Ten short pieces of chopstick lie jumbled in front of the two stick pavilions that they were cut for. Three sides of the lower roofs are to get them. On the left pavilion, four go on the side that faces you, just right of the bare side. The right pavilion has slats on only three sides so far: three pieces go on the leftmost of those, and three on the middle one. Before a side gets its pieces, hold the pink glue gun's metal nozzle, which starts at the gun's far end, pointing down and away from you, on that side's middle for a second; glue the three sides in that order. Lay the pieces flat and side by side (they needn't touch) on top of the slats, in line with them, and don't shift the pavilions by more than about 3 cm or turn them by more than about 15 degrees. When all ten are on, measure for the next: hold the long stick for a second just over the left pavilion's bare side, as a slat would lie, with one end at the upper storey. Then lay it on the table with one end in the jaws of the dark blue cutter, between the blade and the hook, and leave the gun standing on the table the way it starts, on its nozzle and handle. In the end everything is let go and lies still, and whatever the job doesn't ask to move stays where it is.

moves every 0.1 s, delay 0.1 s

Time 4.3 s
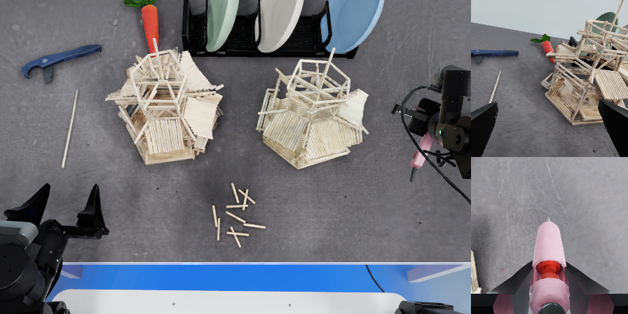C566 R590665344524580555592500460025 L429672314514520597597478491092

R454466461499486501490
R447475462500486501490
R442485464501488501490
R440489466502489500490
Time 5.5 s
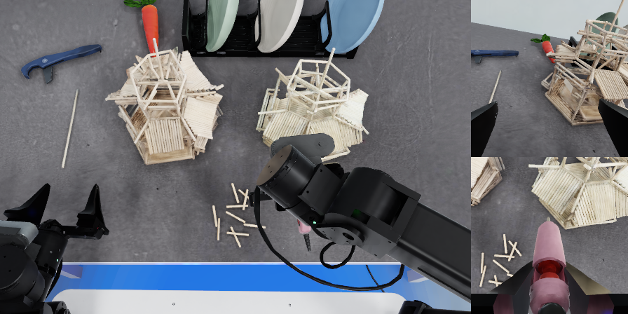C566 R522657314493583555599498515025 L429672314514520597597478491092

R439500515503490503490
R437500514502489503490
R437500513502488503490
R437501512502488503490
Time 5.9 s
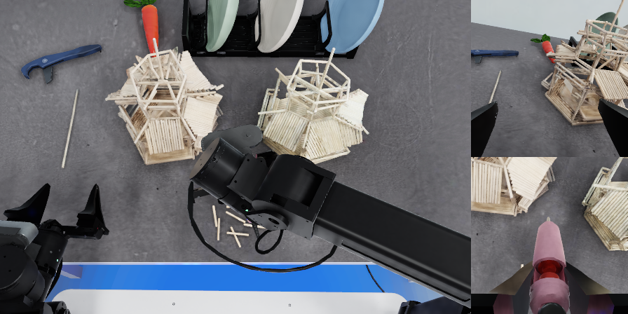C566 R502660317487583555596498526025 L429672314514520597597478491092

R442500511502489503490
R447499510502490503490
R469496507502494503490
R487493504502497503490
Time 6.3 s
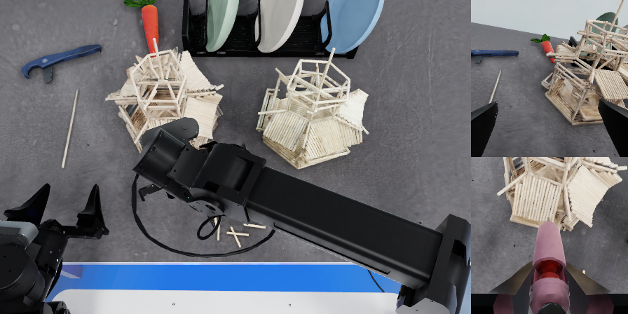C566 R479663321478583552591499541025 L429672314514520597597478491092

R497491502
R497491502502500503490
R498491503502500503490
R498491503501501503490
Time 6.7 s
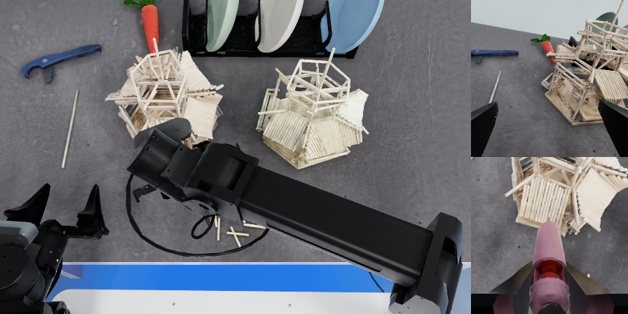C566 R477664321477583552590498543025 L429672314514520597597478491092

R498492502
R499496501
hold
hold
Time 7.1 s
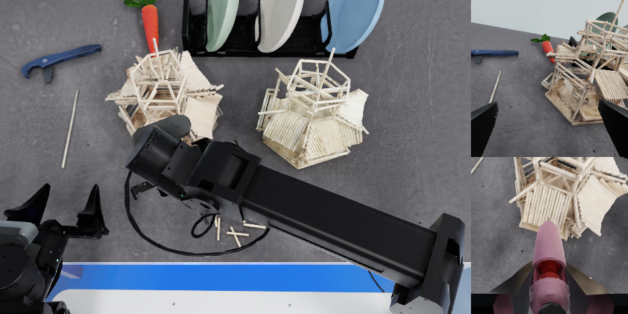C566 R476662321475581552591500542025 L429672314514520597597478491092

hold
R497505508
R493510515
R491515519
R490517516
R493515509
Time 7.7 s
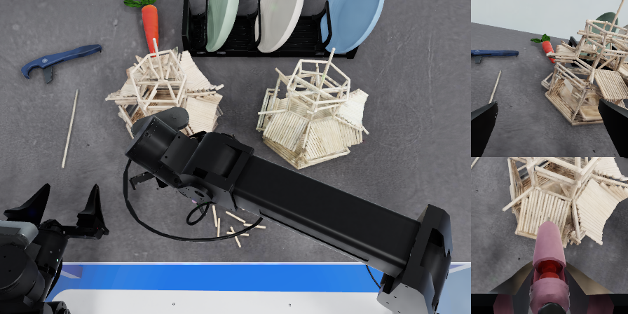C566 R475665327476582552591500541025 L429672314514520597597478491092

R495513504
R497509501
R498506500
R499504500
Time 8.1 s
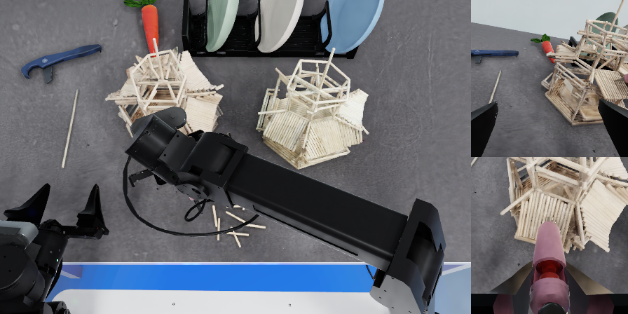C566 R473668328475581553591501541025 L429672314514520597597478491092

R499504500
R499504500
R499504500
R499503500
hold
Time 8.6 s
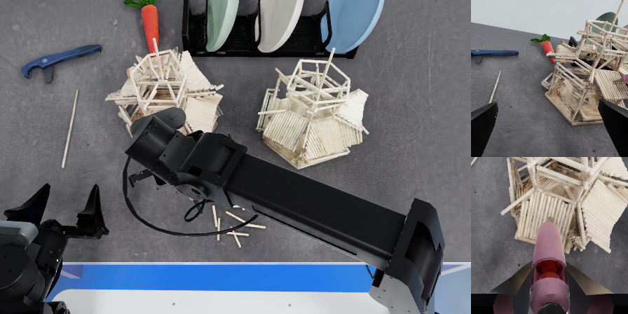C566 R473669328475581553591501542025 L429672314514520597597478491092

hold
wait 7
R505487492
R510475485
R533472480501515500490
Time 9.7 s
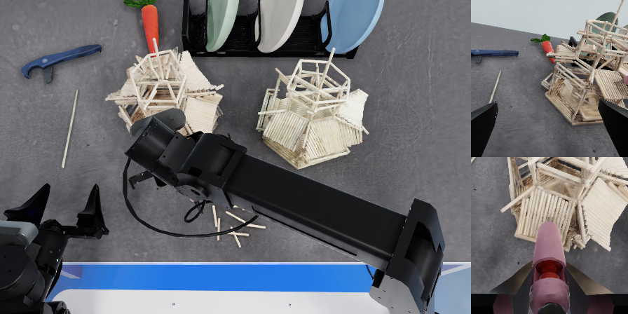C566 R474668327475582552591500543025 L429672314514520597597478491092

R554476481501529500490
R571488490501538499490
R575496498500539499490
R572500509501536500490
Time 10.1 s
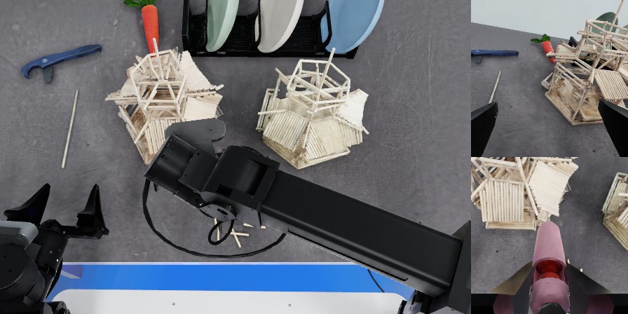C566 R492661321492582557599501513025 L429672314514520597597478491092

R568501516502532500490
R556501517502525499490
R546500514502520499490
R527499507501511499490
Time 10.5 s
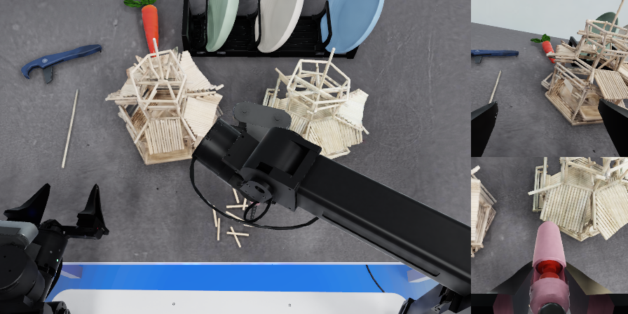C566 R515662327513582556597501476025 L429672314514520597597478491092

R513497502501505499490
R505497500
R505497500
R505497500
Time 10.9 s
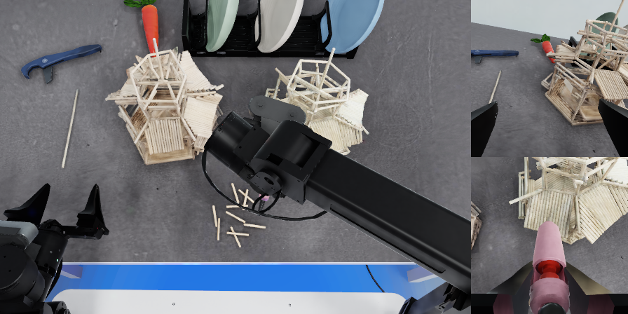C566 R518662328516582555595501470025 L429672314514520597597478491092

R505497500
R504497500
R503498500
hold
hold
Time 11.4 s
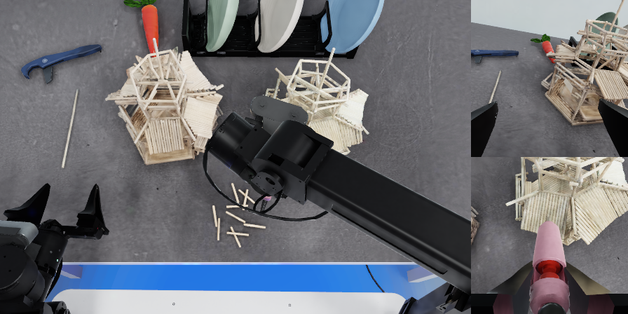C566 R519662328517581556595501469025 L429672314514520597597478491092

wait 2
R503509508
R506518517
R504522515
R499521508
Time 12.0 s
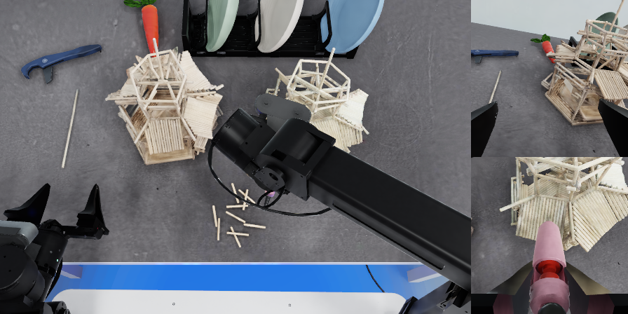C566 R522665331519581556595500468025 L429672314514520597597478491092

R496513502
R496506501
R497502500
R497502499
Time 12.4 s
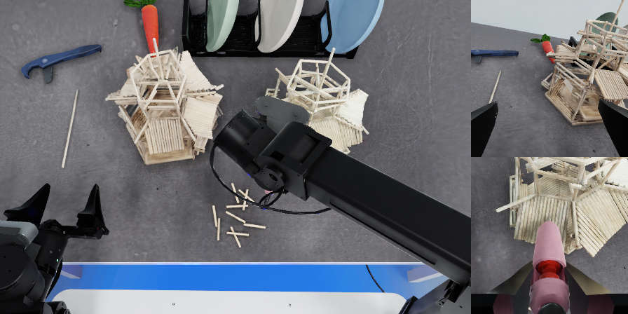C566 R522669333518581556595500469025 L429672314514520597597478491092

R498502499
hold
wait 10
R498489492
R496476485
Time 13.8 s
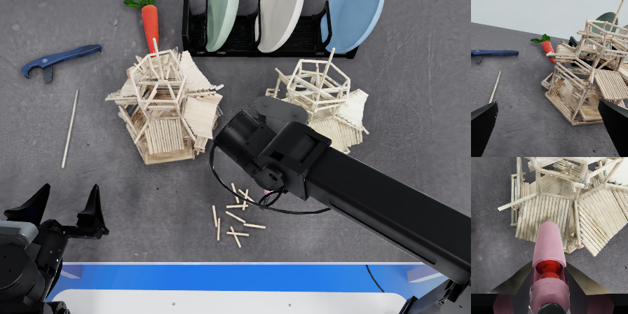C566 R521669333518581556595501469025 L429672314514520597597478491092

R516470480501493500490
R538470480503488500490
R554481487503480498490
R555493494502473498490
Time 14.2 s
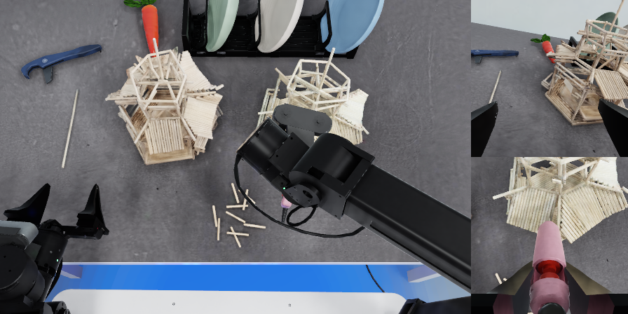C566 R529661324510582556598502480025 L429672314514520597597478491092

R553501501502468499490
R548502505503466499490
R526508513504475499490
R505513519504485499490
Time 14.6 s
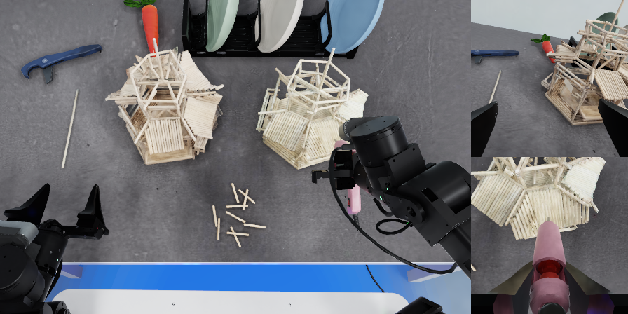C566 R550663324491583556599502513025 L429672314514520597597478491092

R496513516504493500490
R498510510504498500490
R500502505504500500490
R500497504503501500490
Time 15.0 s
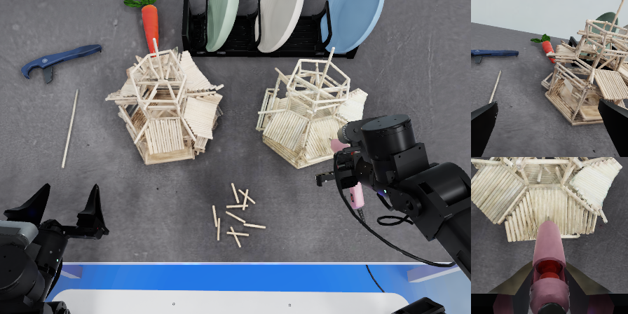C566 R550670327486582555597501523025 L429672314514520597597478491092

R501496502
R501496502
R501496503
R501496503
R501497502
R501497502
R501498502
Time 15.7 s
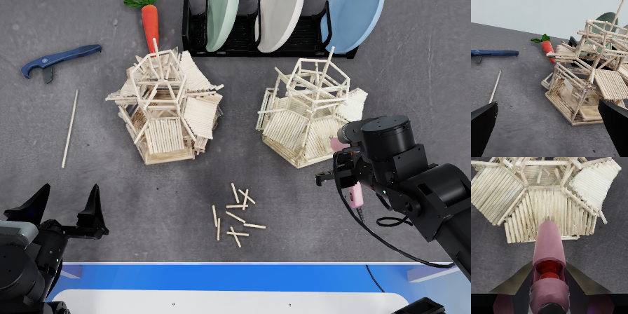C566 R550670328487582556597501522025 L429672314514520597597478491092

R500498501
R500498501
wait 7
R502487492
R504475485500501500490
R522470482499516500490
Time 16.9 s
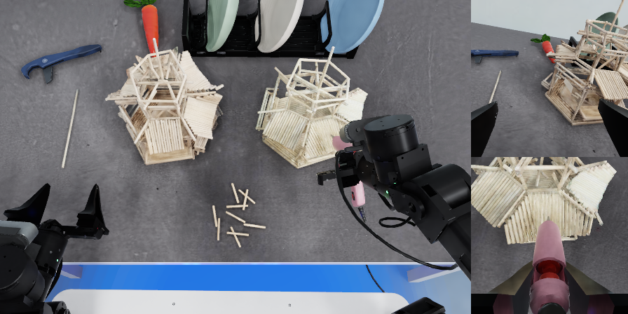C566 R550666327486581558598501522025 L429672314514520597597478491092

R539474483498531500490
R553488497498537499490
R557500511499537499490
R552513526500528499490 L516503496489499503500
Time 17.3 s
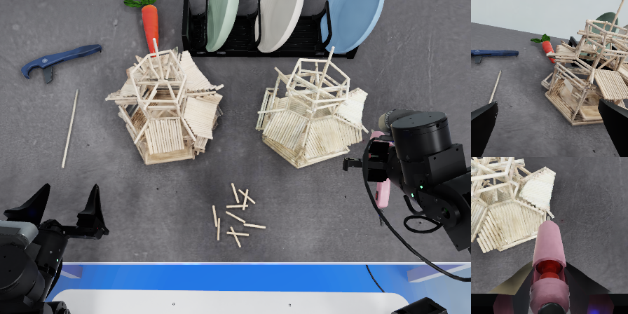C566 R564657325506580560599502488025 L429672314514520597597478491092

R545518534502519499490 L533506493479498506500
R540521540503513499490 L541509489470494510500
R537524540502511498490 L542512488466491512500
R537524540502510498490 L547514488464490512495
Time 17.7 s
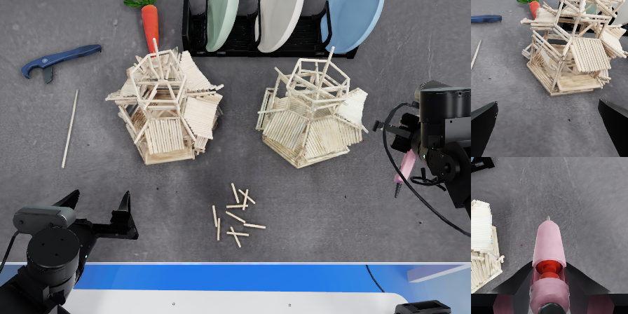C566 R581663339523579557592501462025 L445674311514550586599484493092

R537524540502510499490 L551517487463490510495
R532527538502509499490 L555524488464490508478
R526531536503508499490 L558530489464491506480
R516538530502505499490 L556537494469492503460
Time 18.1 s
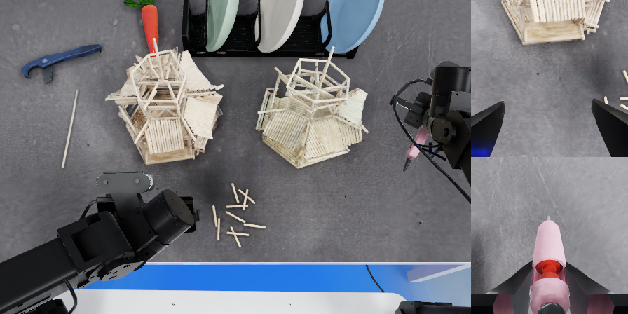C566 R594674353531578554587501450025 L467681308499584554600497507074

R510541525502503499490 L553540497474491501467
R505539518 L543535499480493500461
R502537513 L534528500484494500477
R502522507 L516515499491496501489
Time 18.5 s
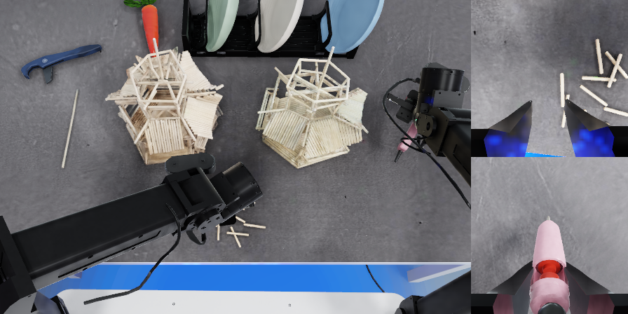C566 R597687362532577555585501448025 L486693308496596527599499516029

R501510502 L503508498496498502500
R501503499 L496503498
R501504497 L496503499
R501504497 L496503499
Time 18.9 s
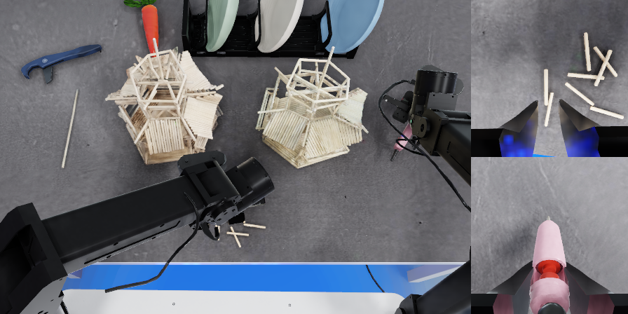C566 R597691364533576556585502448025 L491697308497598520598499518019

R501504497 L496503499
R501503497 L497502499
R501503498 L498501500
R500502499
hold
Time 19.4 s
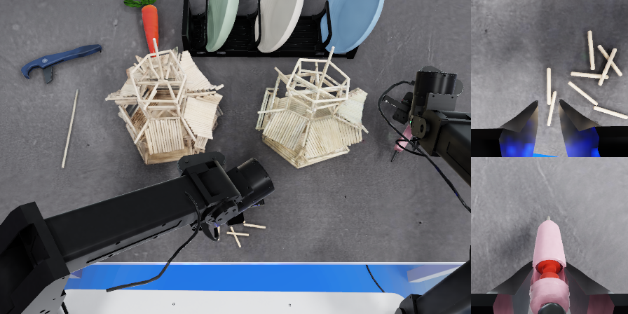C566 R597692364533577555585501447025 L490697308496598519598500519019

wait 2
R500505499 L499510504
R500510499 L498521508
R500513500 L498526509
R500512502 L501525509
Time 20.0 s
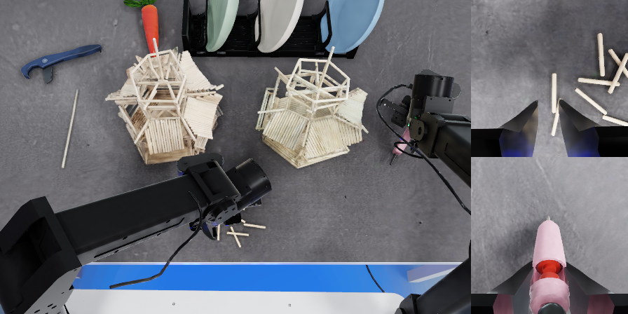C566 R597694363533577554585500447025 L489701309494598519598502520019

R500506503 L503520505
R500502502 L502517502
R499502500500500501520 L502509501
R499502499499500501520 L502505501
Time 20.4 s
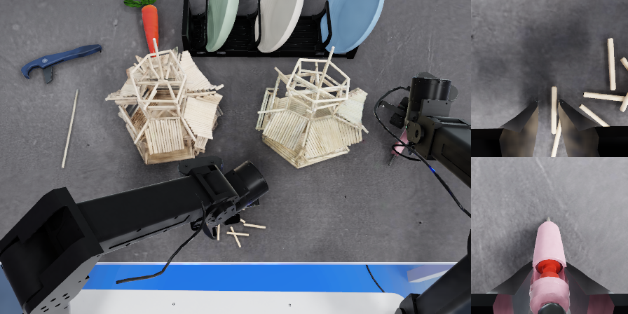C566 R598697364534576555585501447026 L489709311494598519598502520018

R499502499499500501517 L502505501
R499502499 L502505501
L502505501
L502505501
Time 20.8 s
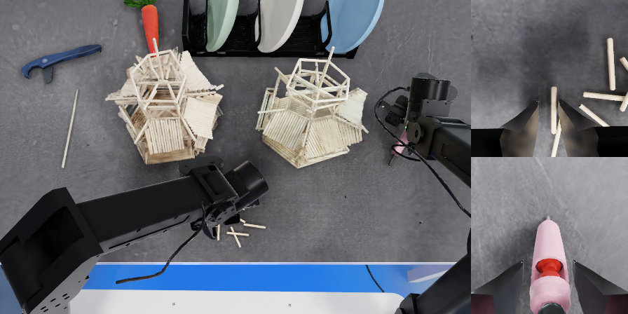C566 R598697364534577554585501447043 L489709311494598519598502520018

L502505501
R496486495 L502505501500501499482
R492473490 L502505501501501499482
R488462482501497499500 L498505499500501501493
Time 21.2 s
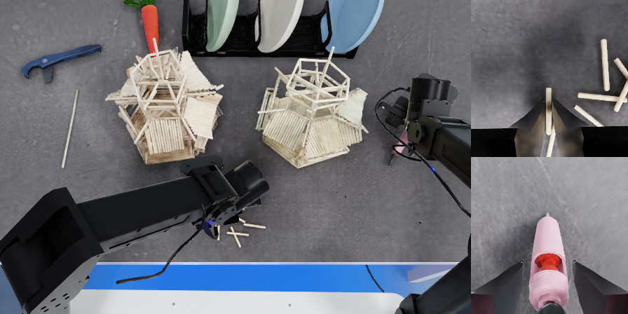C566 R597695362533578554585501447043 L490709311496598520598500519005

R487460477500496499500 L496504498
R482467464497487499500 L496504498
R477476454495478499500 L496505498
R473482448495471500500 L496504498
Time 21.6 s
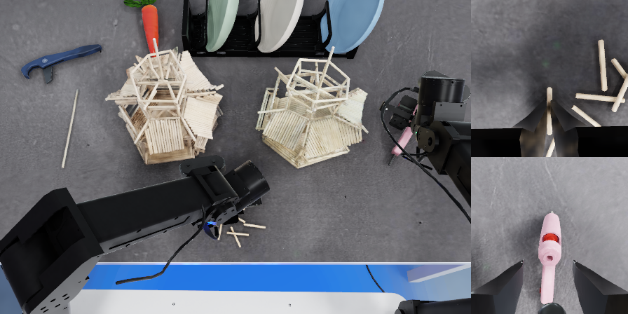C566 R591680352528577558590501455043 L490709312496598521598500519004

R471484447495468500500 L496504498
R470485447495467500500 L496505498
R469485446495466500500 L496504498
R472487451495469500500 L496504498
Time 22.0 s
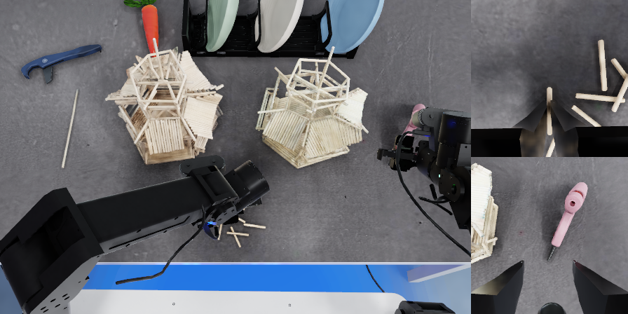C566 R581672333504579561600501492043 L490709312497598521598500519004

R475489455496472500500 L496505498
R485494472497483499500 L496505498
R493497488499492500500 L496504498
R498498499 L496504498
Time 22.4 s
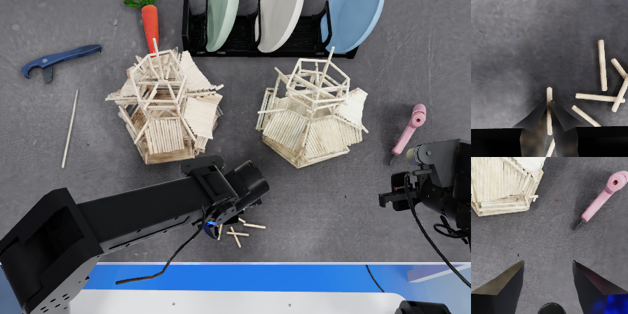C566 R574669319488582555598501519043 L490709312497598521598500519003

R498497501 L496504498
R498497501 L496505498
R498497501 L496505498
R499497501 L496504498
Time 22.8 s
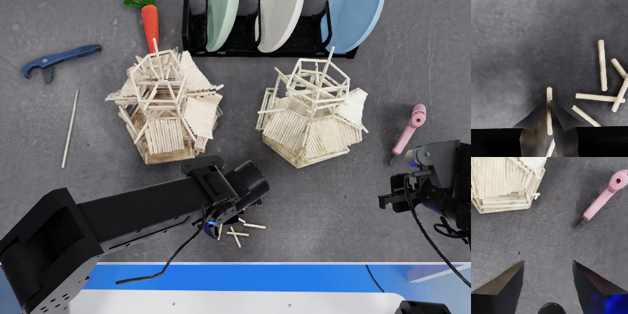C566 R573669318488583555598501521043 L490709312496598521598500519004

R499498500 L496504498
L496505498
L496505498
L496504498
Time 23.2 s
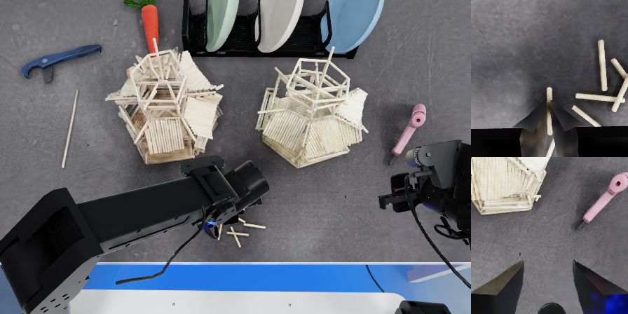C566 R573669318487582556598501521043 L490709312496598521598500519004

L496504498
L496505498
L496491499
L495478499
L483462507502499501497
L473452515506499501497
L461451522508499502497
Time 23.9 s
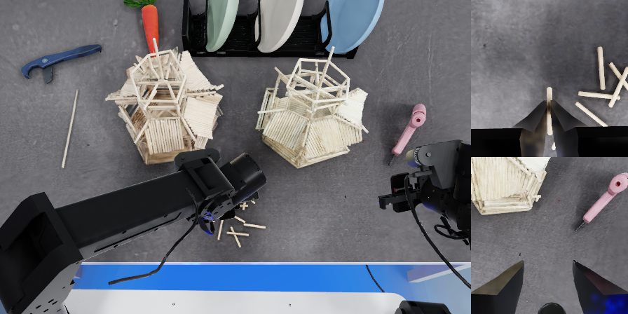C566 R573669318487582556598501521043 L487700313495597522598500520004

L457453524509500502497
L456455526509500502497
L458456527509500503497
L468467534507501502497
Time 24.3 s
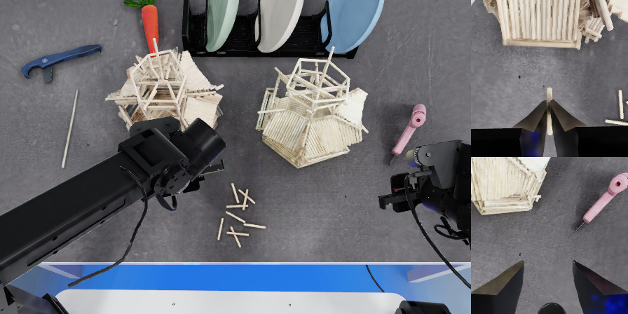C566 R573669318487582556598501521043 L470683322492594532597501523004

L475477540505501502497
L486489538502502501497
L494496533
L501499518
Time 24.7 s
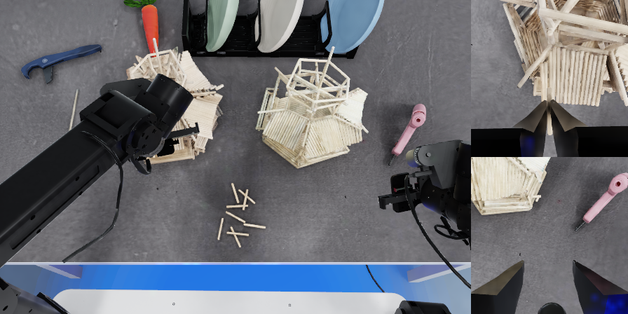C566 R573669318487582556598501521043 L460676337488592537597502525004

L504498506501502498497
L504497501501502498497
L504497501
L504497500
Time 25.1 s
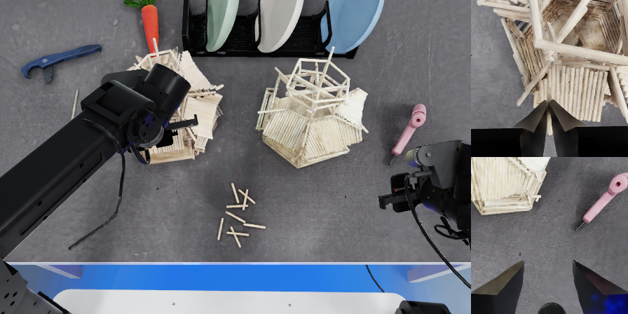C566 R573669318487582556598501521043 L459676340488592537597503524004

L504497500
L503497500
L502498500
L501498500
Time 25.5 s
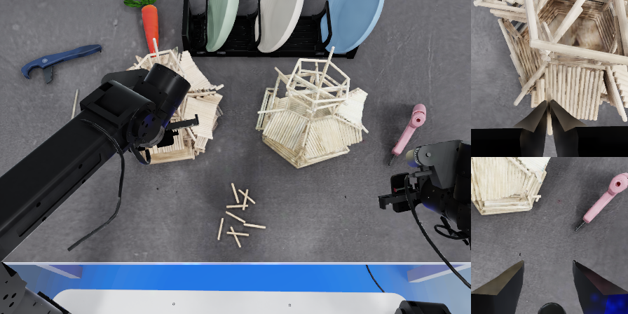C566 R573669318487582556598501521043 L460676340490592537597502523004

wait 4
L500508507
L500516513
L500519512
L499518507
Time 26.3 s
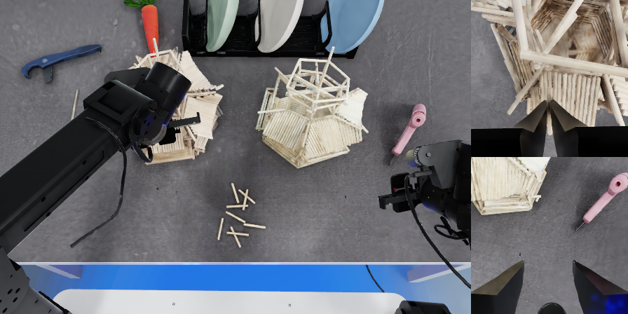C566 R573669318487582556598501521043 L461679342491592538597501522004

L500510503
L499506501
L499503500499500500514
L498502500499500500506
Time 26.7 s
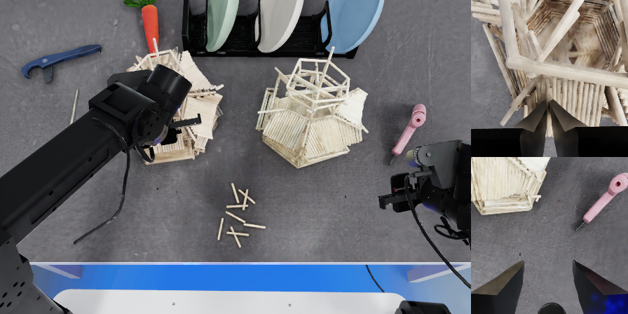C566 R573669318487582556598501521043 L461681343491592538598501522005

L499491493
L500481487
L504483467
L506493451
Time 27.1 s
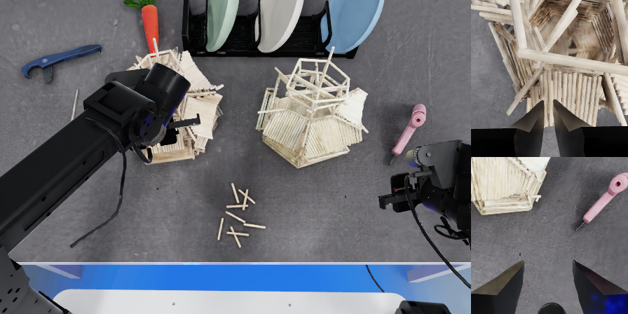C566 R573669318487582556598501521043 L461678342491592537598501521008

L516509444496502501506
L524518449495504501506
L533527454493507500506
L538531457492508499500
